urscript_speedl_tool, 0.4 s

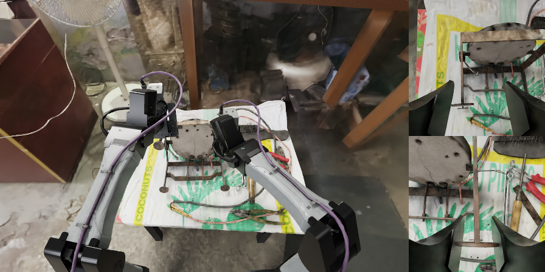R 64 638 453, -3 63 77, 100 -2 6, 36. L -145 542 467, 7 58 81, 100 -8 -3, 68. Camera 854, -1 78 62, 100 2 0

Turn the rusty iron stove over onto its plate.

speedl(in_tool([0.000, 0.000, 0.000, 0.00, 0.00, 0.00]), a=5) # right
rq_move(255) # right
speedl(in_tool([-0.074, -0.012, 0.043, 0.06, 0.06, 0.00]), a=5) # left
rq_move(54) # left
